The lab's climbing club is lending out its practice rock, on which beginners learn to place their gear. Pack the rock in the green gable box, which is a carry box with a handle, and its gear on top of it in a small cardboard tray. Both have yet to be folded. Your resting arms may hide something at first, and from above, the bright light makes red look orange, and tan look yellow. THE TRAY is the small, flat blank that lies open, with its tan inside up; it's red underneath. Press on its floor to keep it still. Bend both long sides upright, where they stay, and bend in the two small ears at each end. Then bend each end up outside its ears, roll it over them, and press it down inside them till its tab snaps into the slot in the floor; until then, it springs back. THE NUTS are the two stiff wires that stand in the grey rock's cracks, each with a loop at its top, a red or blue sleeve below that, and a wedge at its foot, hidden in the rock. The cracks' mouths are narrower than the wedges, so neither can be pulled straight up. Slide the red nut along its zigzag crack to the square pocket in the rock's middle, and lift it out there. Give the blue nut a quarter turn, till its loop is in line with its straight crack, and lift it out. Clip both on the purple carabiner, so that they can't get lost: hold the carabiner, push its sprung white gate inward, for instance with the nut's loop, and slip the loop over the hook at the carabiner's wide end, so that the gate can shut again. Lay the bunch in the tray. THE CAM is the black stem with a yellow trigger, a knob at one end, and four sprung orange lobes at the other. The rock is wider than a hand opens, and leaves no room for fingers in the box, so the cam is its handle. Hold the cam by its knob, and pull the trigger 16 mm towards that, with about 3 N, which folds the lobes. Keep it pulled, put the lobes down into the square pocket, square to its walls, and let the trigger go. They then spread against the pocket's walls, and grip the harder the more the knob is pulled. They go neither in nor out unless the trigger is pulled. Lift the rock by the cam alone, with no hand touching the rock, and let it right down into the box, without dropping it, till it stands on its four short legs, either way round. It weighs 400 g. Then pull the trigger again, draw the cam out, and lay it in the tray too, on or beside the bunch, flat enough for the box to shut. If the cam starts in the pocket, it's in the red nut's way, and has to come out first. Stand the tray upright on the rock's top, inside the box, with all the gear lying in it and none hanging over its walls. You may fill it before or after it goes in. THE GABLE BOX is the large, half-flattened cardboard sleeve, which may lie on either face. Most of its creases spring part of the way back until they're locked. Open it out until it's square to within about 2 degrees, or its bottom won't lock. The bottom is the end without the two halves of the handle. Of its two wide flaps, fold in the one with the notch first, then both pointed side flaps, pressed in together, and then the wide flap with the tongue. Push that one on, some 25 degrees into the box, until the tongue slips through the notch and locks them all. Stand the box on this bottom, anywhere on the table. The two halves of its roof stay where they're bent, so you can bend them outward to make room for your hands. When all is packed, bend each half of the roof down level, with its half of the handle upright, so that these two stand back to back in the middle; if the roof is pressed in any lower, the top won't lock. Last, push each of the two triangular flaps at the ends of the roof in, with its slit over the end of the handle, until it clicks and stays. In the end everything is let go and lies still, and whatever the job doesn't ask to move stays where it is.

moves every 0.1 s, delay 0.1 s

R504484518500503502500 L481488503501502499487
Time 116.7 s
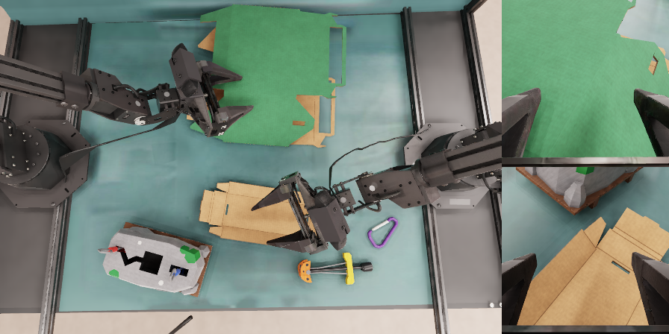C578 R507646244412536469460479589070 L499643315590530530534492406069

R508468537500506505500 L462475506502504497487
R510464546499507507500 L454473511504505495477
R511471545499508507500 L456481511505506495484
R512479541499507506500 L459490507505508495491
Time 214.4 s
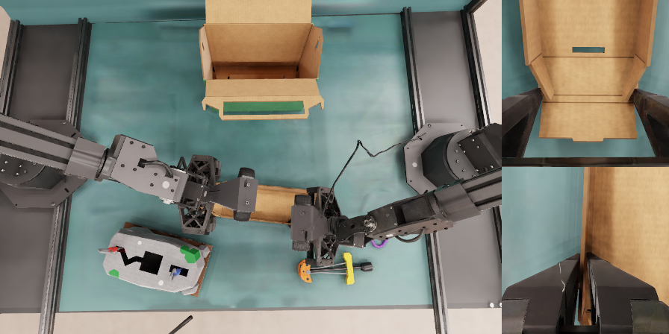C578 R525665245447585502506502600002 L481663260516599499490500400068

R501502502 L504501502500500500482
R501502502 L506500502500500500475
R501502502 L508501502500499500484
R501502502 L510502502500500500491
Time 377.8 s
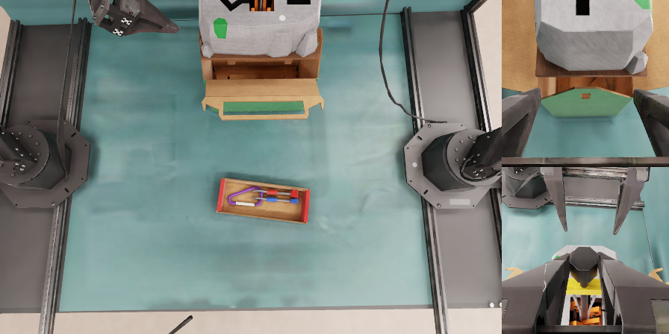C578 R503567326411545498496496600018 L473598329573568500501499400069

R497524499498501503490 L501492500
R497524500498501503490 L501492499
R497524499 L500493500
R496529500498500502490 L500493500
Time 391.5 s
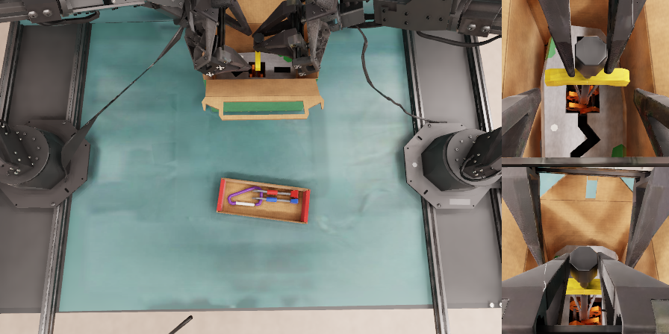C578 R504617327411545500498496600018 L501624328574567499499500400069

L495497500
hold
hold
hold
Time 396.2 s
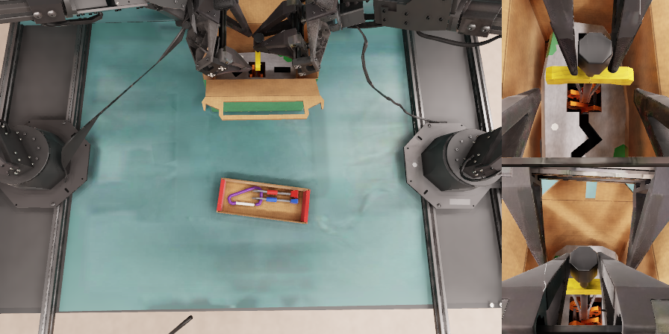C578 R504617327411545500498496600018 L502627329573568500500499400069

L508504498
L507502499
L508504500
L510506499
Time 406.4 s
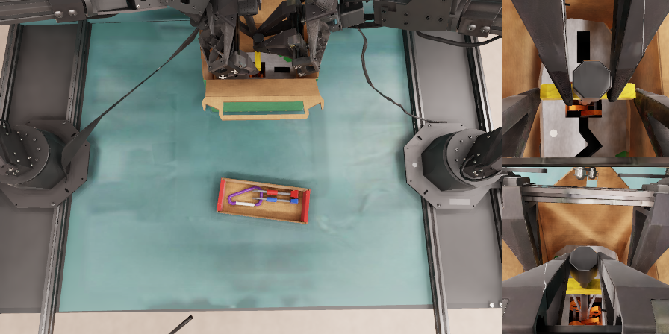C578 R504617327411545500498496600018 L505629328565576500499501400069

L508507499
L506504499
L504502500
L503499500
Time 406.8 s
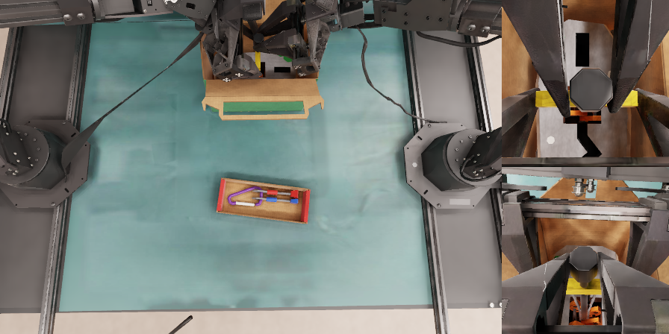C578 R504617327411545500498496600018 L506631328565576500500501400069

L503499500
L503499500
L503499500
L503500500
L503500500
L503500500
L502500499
L502500499
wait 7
L500500500500500500488
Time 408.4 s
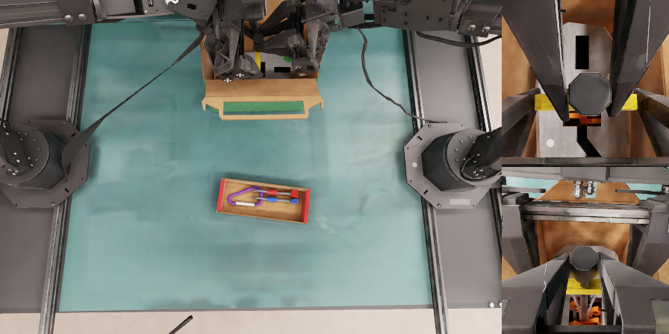C578 R504617327411545500498496600018 L507631328565576501500501400069

L501500500500500500488
L501492501500500499492
L503484500501500498494
L502481500501500499494
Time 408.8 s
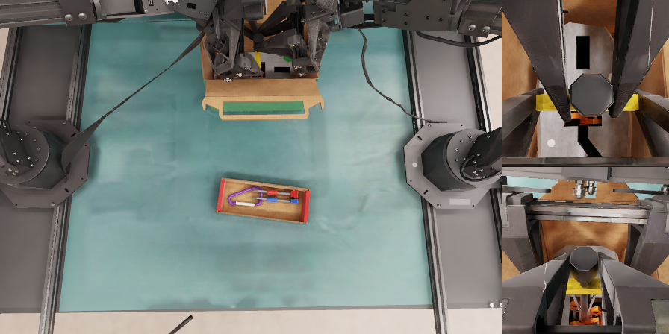C578 R504617327411545500498496600018 L507631328565576500500501400064

L502479499501500498494
L502476500501500497504
L502474499
R499498499 L500479499501500498500
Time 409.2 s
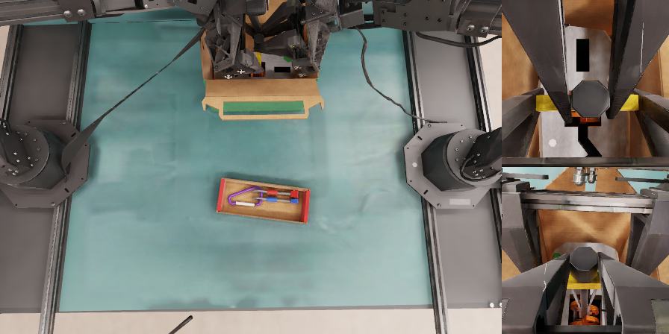C578 R504618327411546500498496600018 L507629328564576500499500400064

R499498499 L499484499
R499497499 L499486500
R499498500 L499486500
R499497500 L499486500
R499497500 L499486499
R499498500 L499486500
R499498500 L499485500
R499497500 L499486500
R499498500 L499486499
R499497500 L499486500
R499498500 L500485500
R499497500 L499486500
R499498500 L499486500
R499498500 L499486500
R499498500 L499486500
R499498500 L499486499
R499498500 L499486500
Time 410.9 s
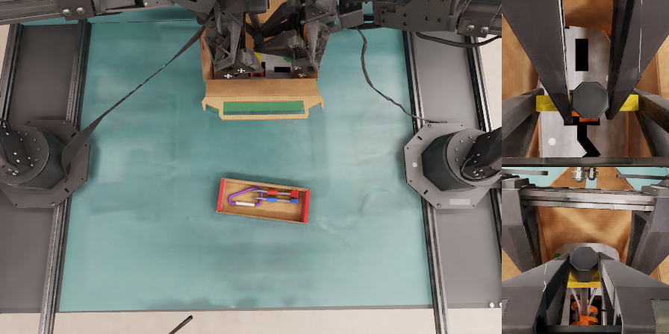C578 R504618327411545500498497600018 L507628328564577500499500400064

R499497500 L500487500
L500487501
L500487501
R500498500 L500487500
R500498500 L500487501
L500487501
R498481502502500503490 L501476501501500497500
R497463503504500505490 L502465501502500496500
R498455502504500505490 L502458501502500496500
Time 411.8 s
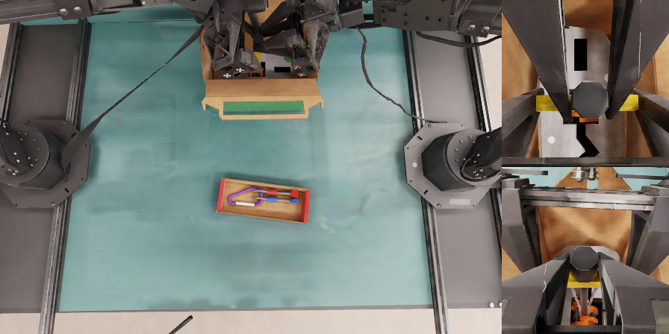C578 R504616327411545500498497600018 L507626328564577500499500400064

R499453502504500504490 L502456500501499496500
R499455501502499503490 L503459499
R499456501502500503490 L503460498
R499470501502500502490 L502473499
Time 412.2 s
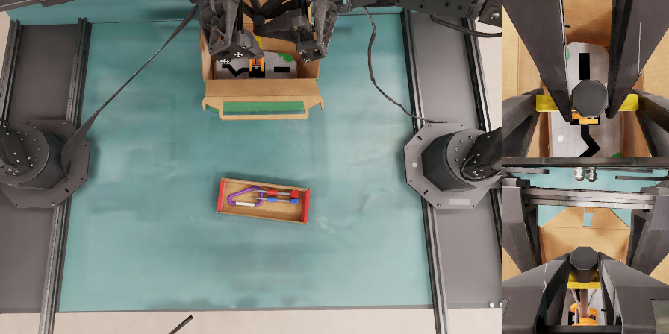C578 R503605327410543500498495600018 L507614328566576501499501400064

R498484501 L502486499500500499500
R497494501501500501490 L502495499
R496497502 L502499499499500500500
R496499502500500500490 L502500500
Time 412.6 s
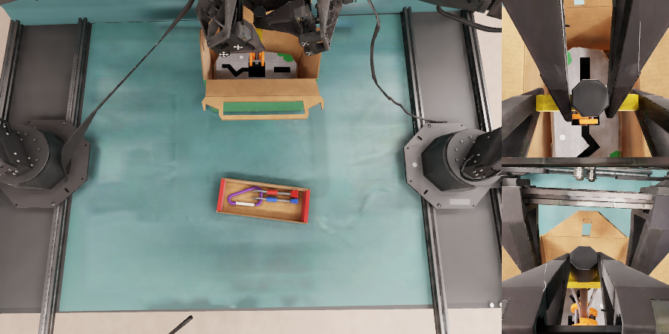C578 R503601327410543500498495600018 L507611328566575501500501400064

R496499502 L502499500
R497498501 L503499499
R498498501 L503499498
R498498501 L503499498
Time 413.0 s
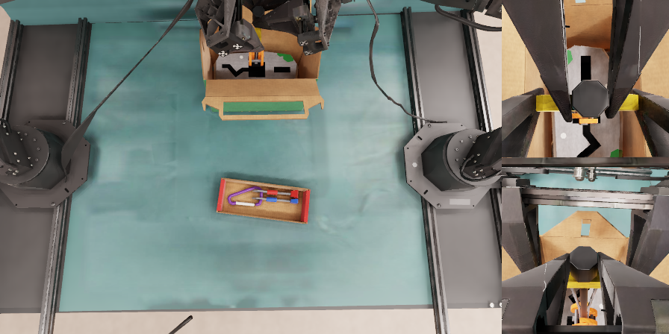C578 R503601328410543500498495600018 L506611329565576501500501400064

R498497501 L503499498
R498498501 L503499498
R498498501 L503498498
R497497501 L503498498
R498498501 L503498498
R498498501 L503499498
R499499500 L503512498499500501500
R500501499 L504524497
L503523497499500501514
R498498498 L502520497499501502506
R498496498 L500515497499501503500
R499494501 L496517499499501504500
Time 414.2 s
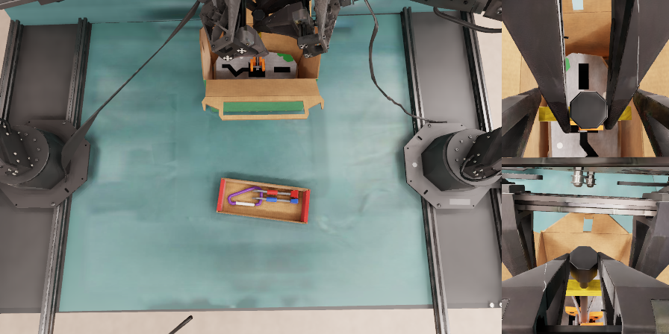C578 R503603327410544500497495600018 L509612327568574501500501400068

R499494502 L495517502499500505500
R499494502 L495517503499500505500
R499494502 L495517503500500505500
R500493503 L495516503500500504500
R500493503 L478494503500500504500
R500494501 L461473505500499503500
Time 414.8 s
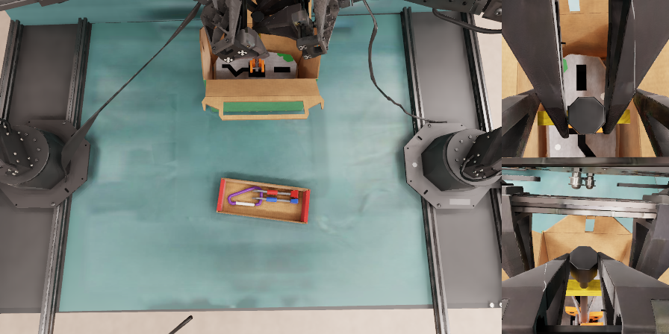C578 R503603327410544499497496600018 L508612327568574500499501400069

R500494503 L449455506
R500494503 L446452509501498502500
R501462502501500503490 L447459509500498503489
R501431501501500505490 L448460509500498503489
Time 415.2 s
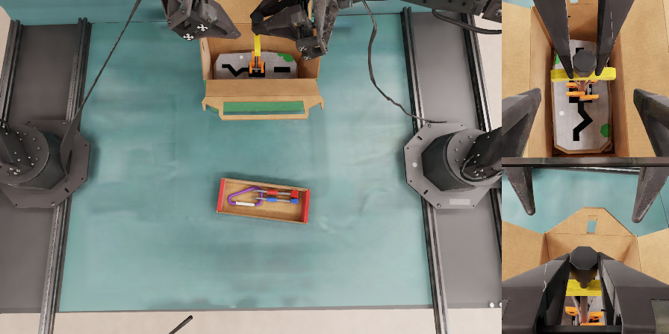C578 R503603326410544499497496600018 L495595326568573500498501400067

R502412501502500506490 L450484521497498500482
R504409499503500505490 L453509532495498498487
R505416493503499503490 L462542544492495496481
R505418485503497503490 L472563547489494494487
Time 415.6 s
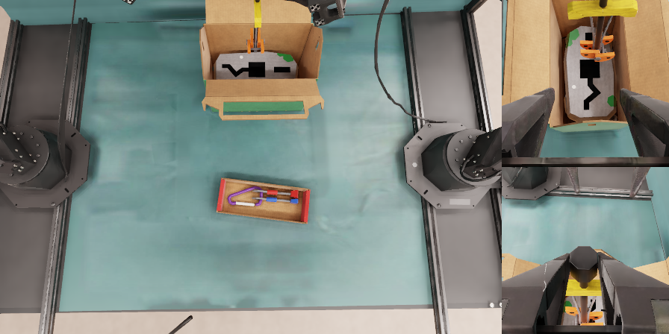C578 R502580326410543497496498600018 L480587332572570499498500400045

R506435465503494501490 L479571545491492490481
R506451447504492499490 L482573543492491488487
R506470433503490496490 L486572540495488487481
R508481430502489495490 L488574538497486488487
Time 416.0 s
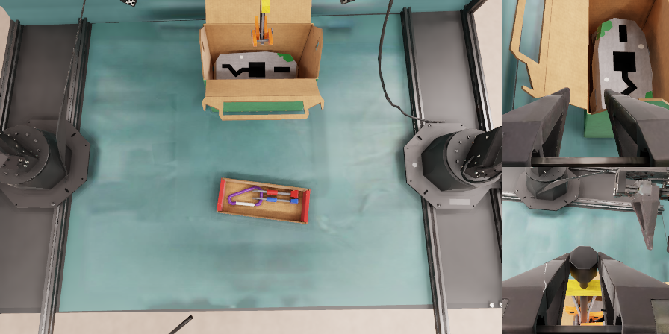C578 R503564314412546492490498599018 L474604347582557501504496400022

R510492433500490492490 L499573530501486492481
R510499435499490489490 L508572524503487495487
R506513438498491485490 L506553512500491498500
R502523441498491482490 L501534500496496500500
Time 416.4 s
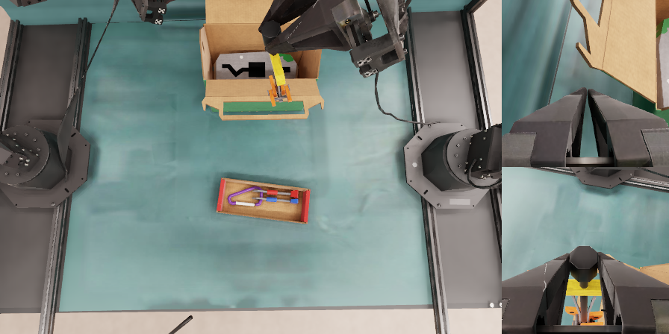C578 R505566290421558480477502597018 L476623359588545518518503402000

R499533446498493479490 L496520497495499501500
R498536449498494477490 L494518497495500503500
R496540455497495477490 L493519497496501503500
R494542459497496476490 L494518497496501503500
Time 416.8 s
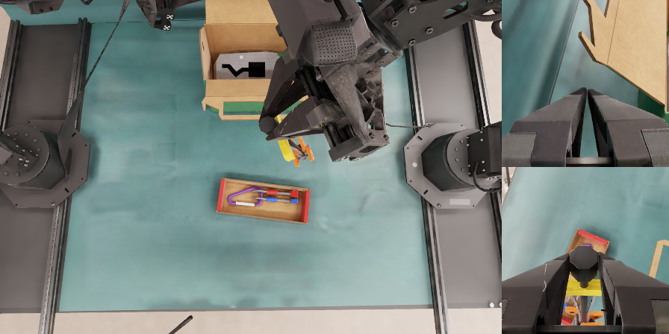C578 R505580270443577471470514594018 L477625359588544520521502402000

R490547466497497475490 L494517497496501502500
R488549471497498475490 L494517497496501502500
R487551477497500475490 L494517497496501502500
R486552482497501475490 L494517497497501503500
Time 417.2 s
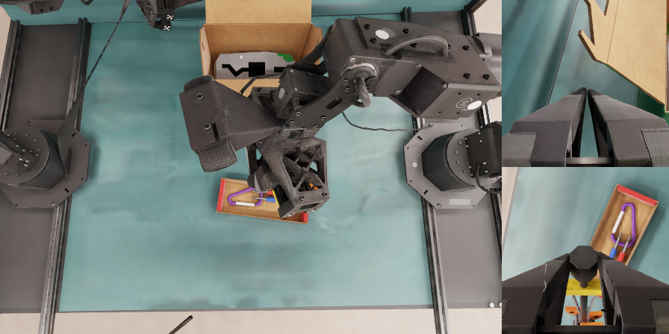C578 R502600258473590466474528593018 L477626359588544520521502402000

R485554490496503476490 L494517497497501503500
R485554497496504477490 L494517497497501503500
R486553503496505479490 L494516497496501502500
R486553509496506480490 L494516497496501502500
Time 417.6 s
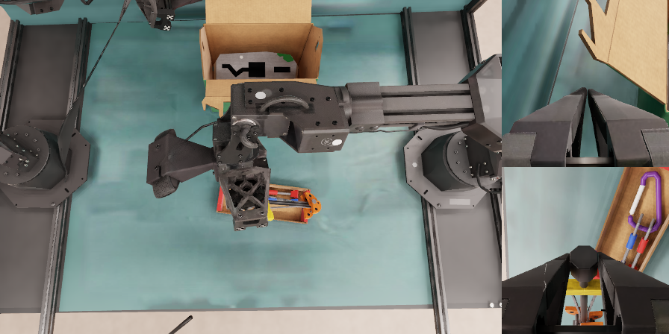C578 R498623255503593462488538592018 L477626359587544520521502402000

R483552512497506485490 L495513497497501502500
R482553512498505488490 L494513498497500502500
R486529507498503495490 L494513498497500502500
R492506503 L495513498497500502500
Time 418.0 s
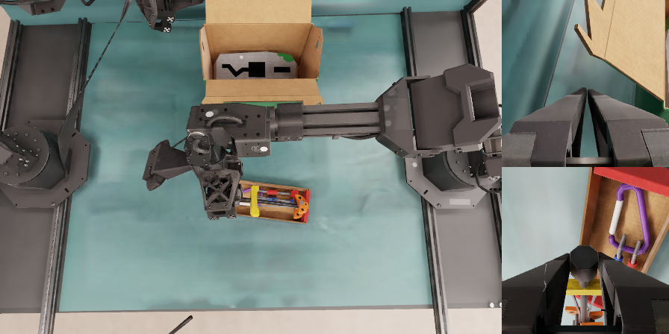C578 R494646258520589459502541591018 L477627359587545519520501402000

R495489501 L495511498
R496487501 L495511498
R497489502500501502490 L495509498498500501500
R500491501 L495507497
R499491502 L495508498
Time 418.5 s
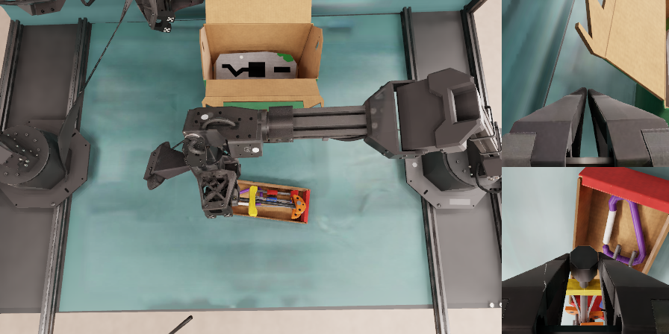C578 R493649258522588458504542591018 L477627359587545519521501402000

R498491502 L495507498
R498489501 L495507498
R498488501 L495507498
R498489502 L495507498
R498489502 L495507498
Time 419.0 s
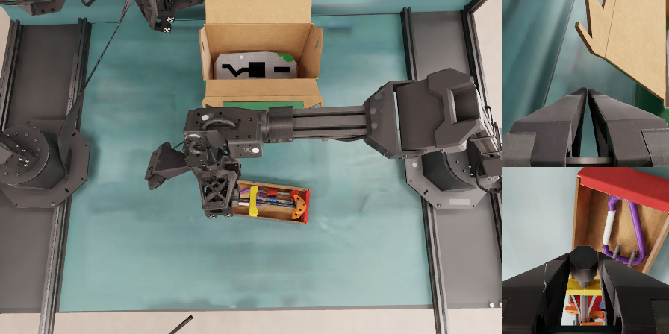C578 R494649258522588458504542591018 L477627359587545519521501402000

R498489502 L496506499
R498488501 L497504499
R498488502 L498503500
R498489501 L498502500
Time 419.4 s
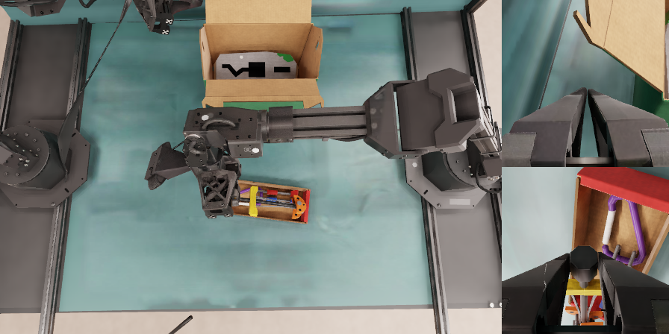C578 R494649258522588458504542591018 L476628358587546518520500402000

R498489501
R498491501
R498491501 L499502500
R499491501
R499491501 L499502500
R499491501
R499492501
R499492501
R499492501
R499492501
R499492501
R499493501
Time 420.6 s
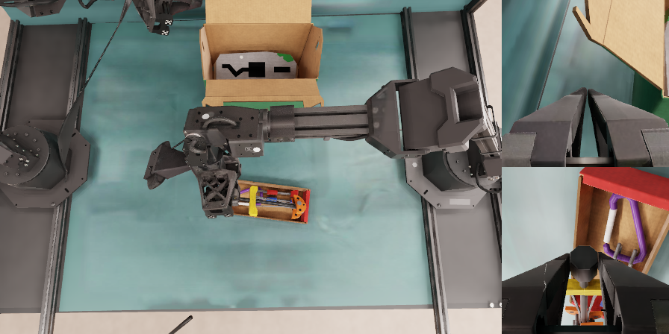C578 R493648258521588458504542591018 L476629358587546518520500402000

R499496501
hold
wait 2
R500513499504501494490
R501527497509502488490
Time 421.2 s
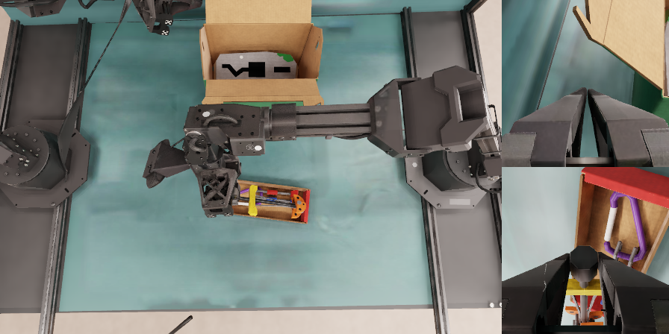C578 R493646258520589459504541591018 L476629358587546518521500402000

R501535496510501485490
R503535494508500486490
R503531495505499487490
R502530497503499488490
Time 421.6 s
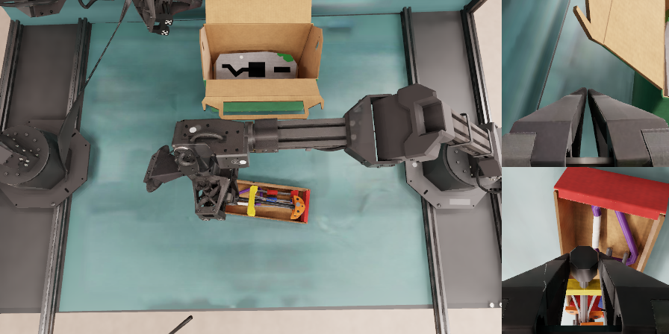C578 R493654258532589466512532594018 L476629358587546518521500402000

R502524503501500490490
R503519507500500493490
R503514505502500495490
R502513504504500496490
